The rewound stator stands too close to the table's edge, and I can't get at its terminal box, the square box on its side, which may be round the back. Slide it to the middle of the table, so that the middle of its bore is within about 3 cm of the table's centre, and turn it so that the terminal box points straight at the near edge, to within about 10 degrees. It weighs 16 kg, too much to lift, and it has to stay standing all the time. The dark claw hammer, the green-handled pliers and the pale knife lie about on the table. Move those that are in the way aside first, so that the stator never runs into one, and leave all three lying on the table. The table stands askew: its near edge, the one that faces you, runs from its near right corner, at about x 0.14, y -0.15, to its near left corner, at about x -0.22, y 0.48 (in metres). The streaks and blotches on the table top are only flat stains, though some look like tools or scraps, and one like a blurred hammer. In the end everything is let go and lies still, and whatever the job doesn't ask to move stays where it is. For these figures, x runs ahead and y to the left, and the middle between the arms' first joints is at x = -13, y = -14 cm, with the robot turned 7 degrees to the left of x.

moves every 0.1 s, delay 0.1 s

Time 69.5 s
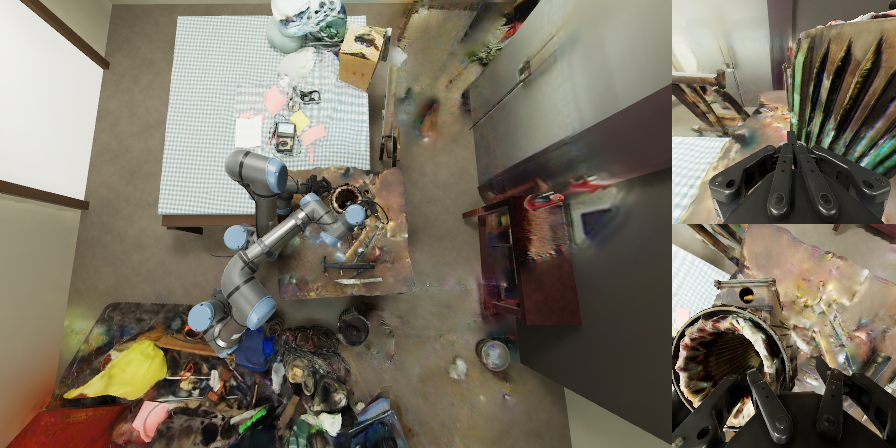C581 R522804303508598517550511414075 L499826344593536505505501400000

R503501493 L503501493499502500500
R503501492 L503501493
R503501492 L503501493
R503501493 L504499493
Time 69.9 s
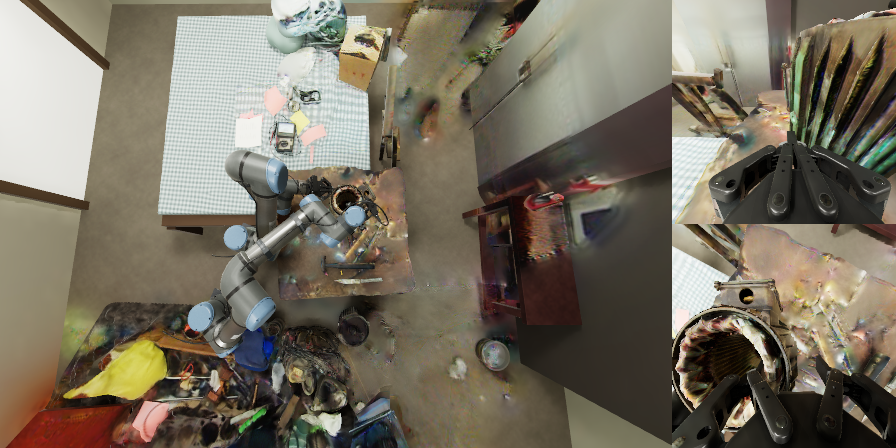C581 R522804302509598518549511414075 L500826343593537504504500400000

R503501493 L504500493
R504501493 L504500493
R500500500 L500500500500500500500
L500500500
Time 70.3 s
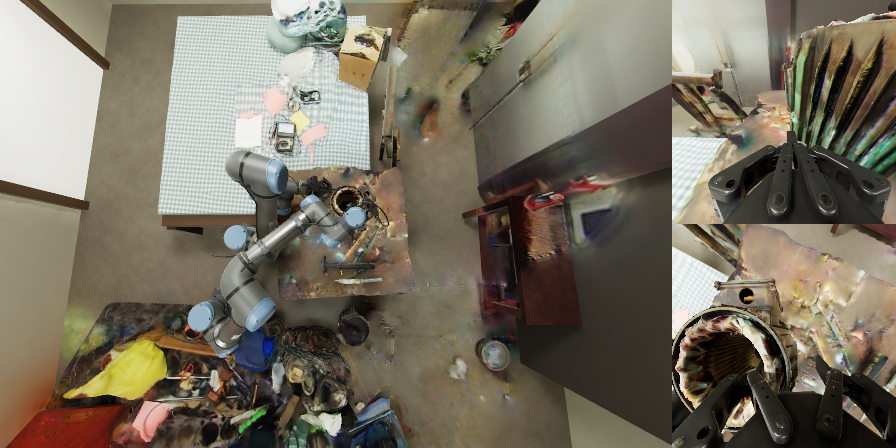C581 R523804301509598518549511414075 L500826342593537504504501400000

R497500505 L493499508
R497501505 L496500507
R498501504 L497499505
L500500500
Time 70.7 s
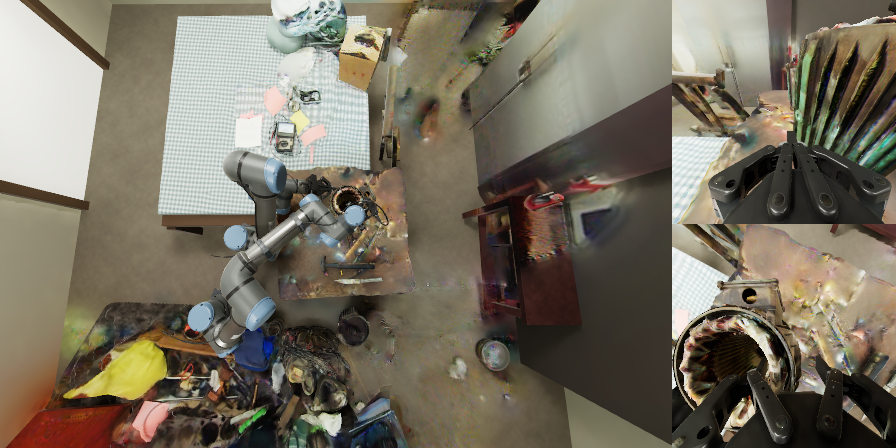C581 R522804302509598517549511414074 L499826344593537504504501400001

hold
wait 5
R500500499 L502501498
R500501498 L503501496
R500501498 L504502495500501500500
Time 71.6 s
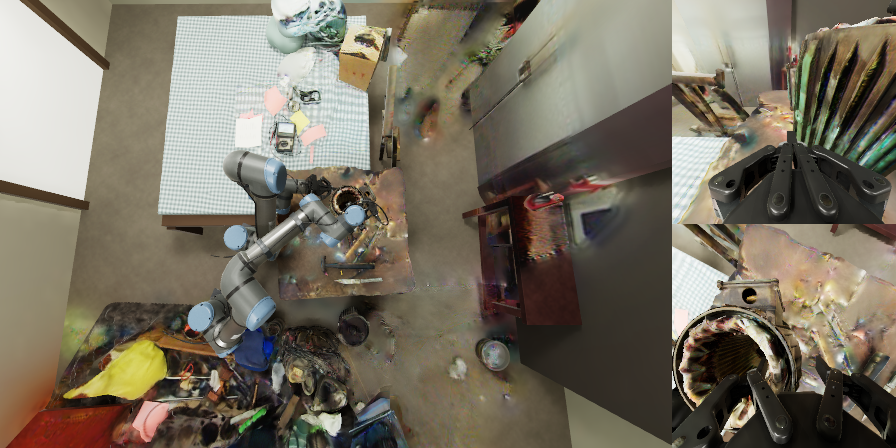C581 R522804302509598517549511414074 L499826343593537504504500400001

R501501497501500499500 L504502495
R502499496 L503502495
R503498495 L502501496
R503497496 L501501497
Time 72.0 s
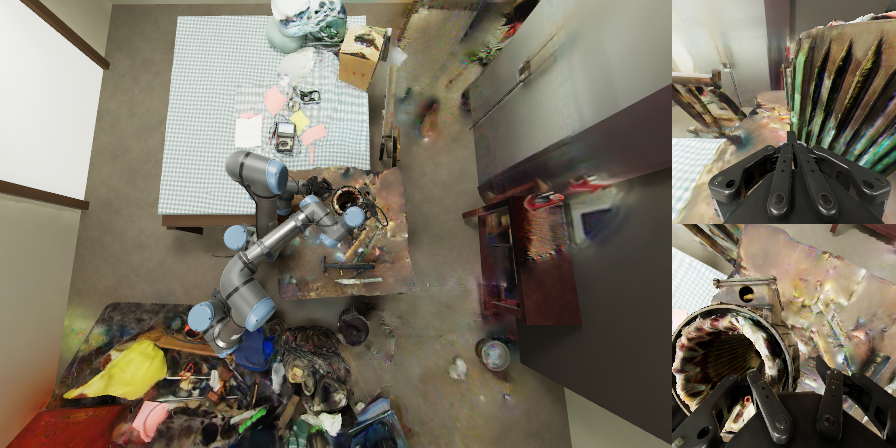C581 R522806301510598518549511414074 L500826342593536503503501400001

R503497496 L501501497
R503498495 L502501497
R504498494 L502501496
R504498493 L503501495
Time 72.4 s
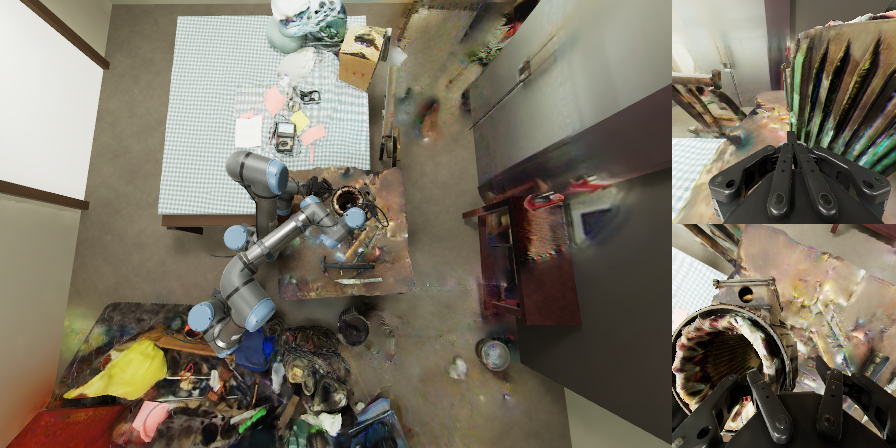C581 R522805301510598518549511414075 L500826341593537504504501400000

R505498492 L503501494499501500500
R505498492 L503501494
R504498492 L503501494
R504499492 L503500494
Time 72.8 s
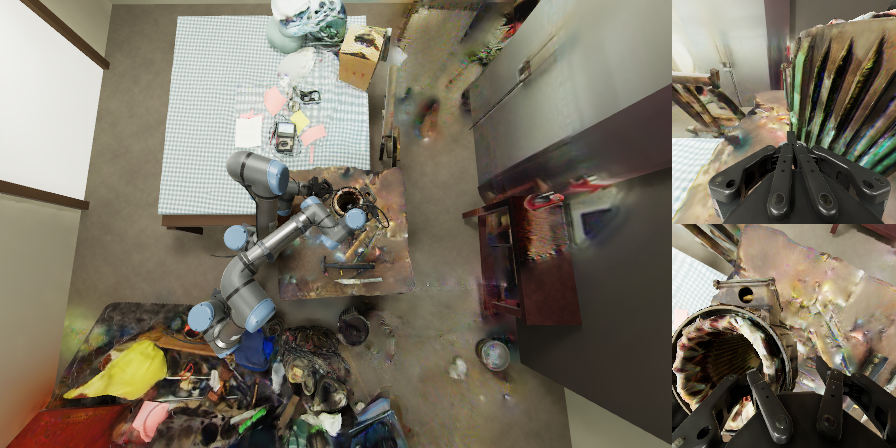C581 R523805300510598518550511414075 L501826341593537504504500400000

R504499492 L503500494
R504499492 L502500494500502500500
R504499492500500499500 L502501494
R504499492 L503501493
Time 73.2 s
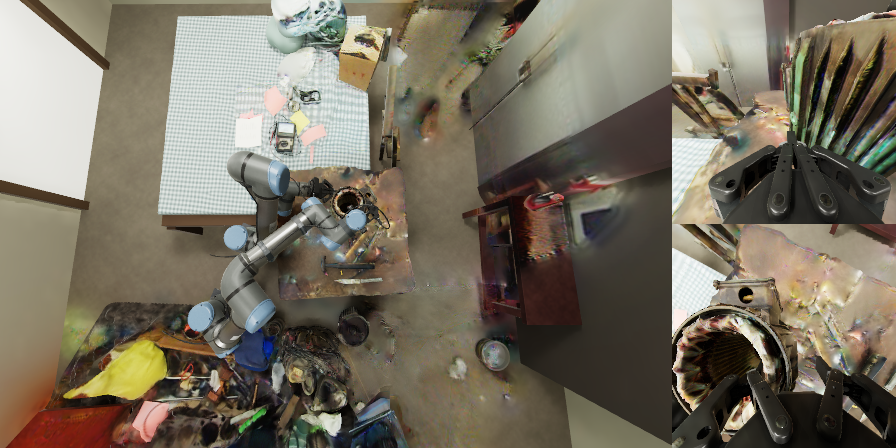C581 R524805299510598518550511414075 L501826340593537503503500400000

R504499492 L503500493
R504499492 L503500493
R504499492 L503500494
R504499492 L503501494
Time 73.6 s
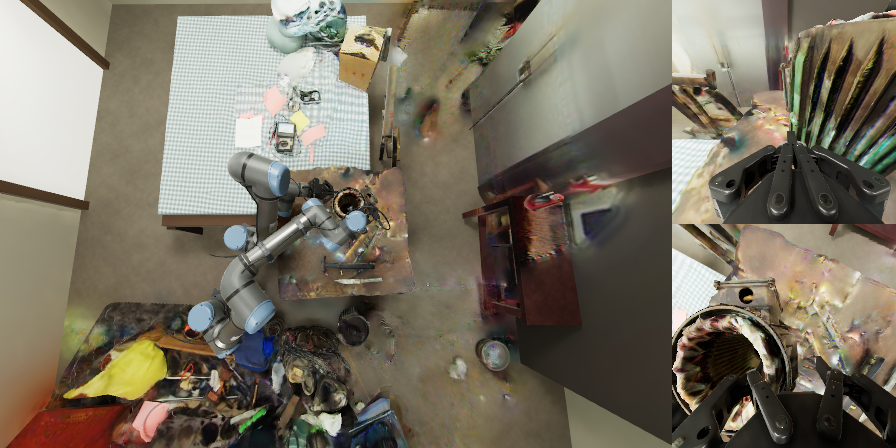C581 R524805298510598519550511414075 L502826339593537503503501400000

R504499492 L503501494
R504499492500501499500 L502501494
R504499492 L503501494499502500500
R504499492 L503501493
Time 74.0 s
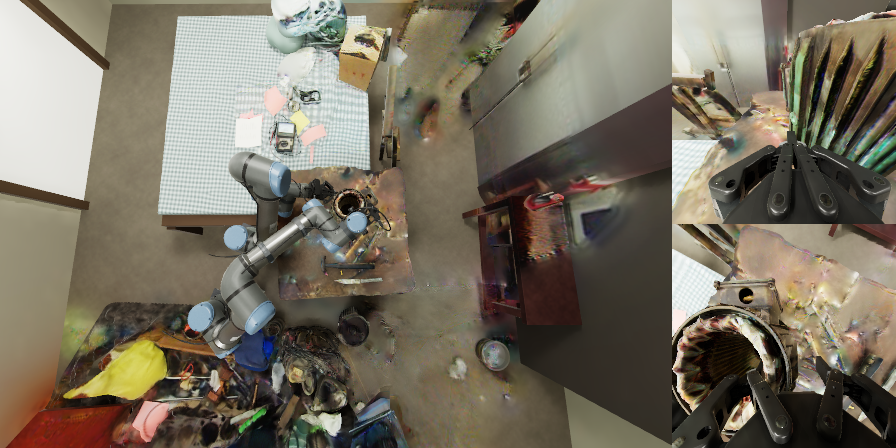C581 R525805297511598519550511414075 L502826338593537503503501400000

R504499491 L503500493
R504499492 L503499493
R504499492 L502500494
R503499492500500499500 L503500494
